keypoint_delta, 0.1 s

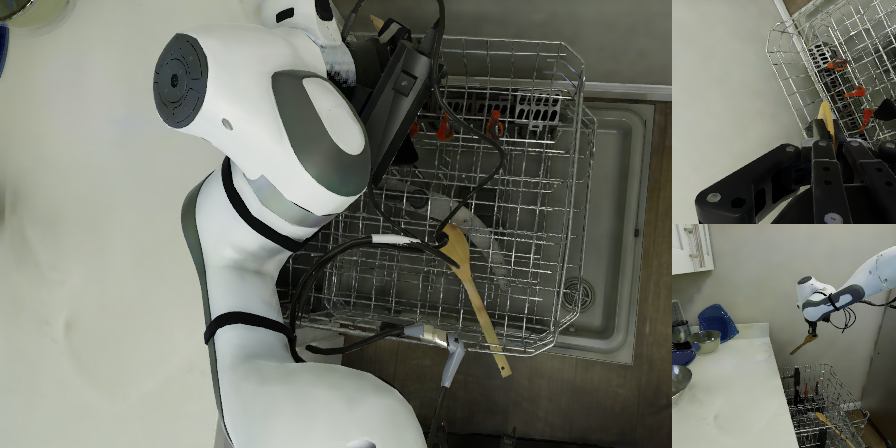R -107 728 237, 37 89 27, -53 43 -73, 5. Camera 856, -25 96 9, 97 25 0

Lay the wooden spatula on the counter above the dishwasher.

R444499486494491522495490537
